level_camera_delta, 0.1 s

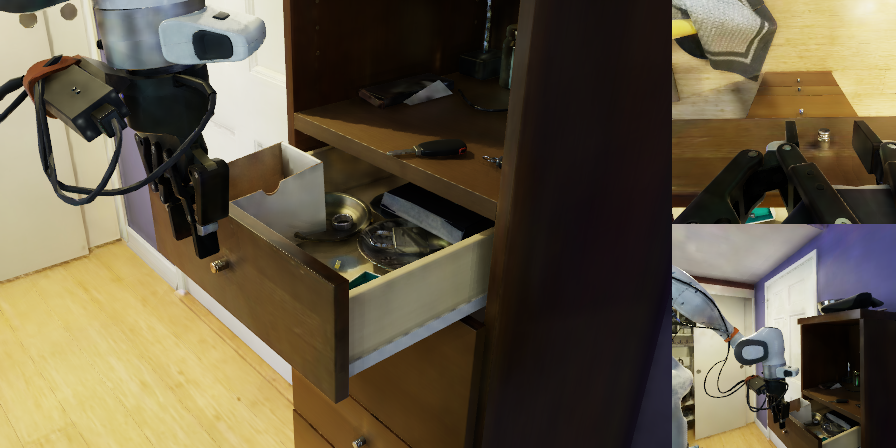R -132 317 587, 8 100 1, -60 4 80, 43. Camera 513, 0 46 89, 100 0 0

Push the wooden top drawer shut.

R521506520503498498499
